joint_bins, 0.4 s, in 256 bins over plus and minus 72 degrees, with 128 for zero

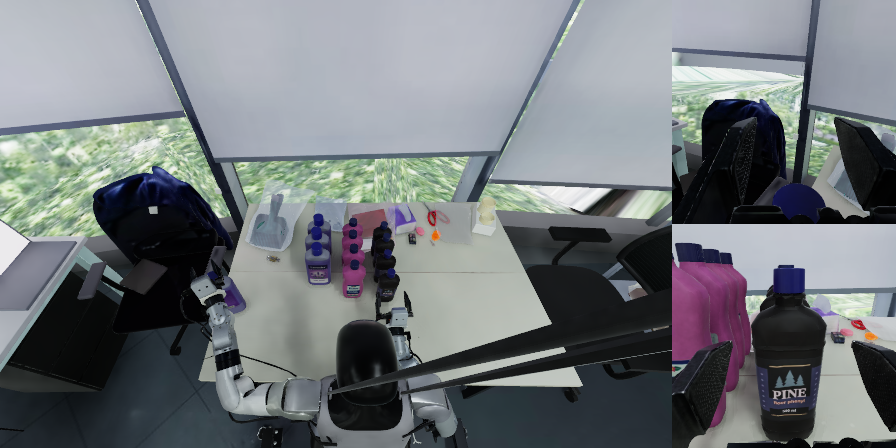R joints 0 -22 24 -28 11 -3 -28, 308 -131 145, 99 -2 14, -2 -100 -1, 83. L joints -11 66 28 9 -60 7 12, 344 454 290, 86 46 20, 46 -89 6, 53. Camera -107 62 1010, 64 -1 -76, -3 -100 -1

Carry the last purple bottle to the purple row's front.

128 128 128 128 128 128 128 255 127 127 128 128 129 129 128 170
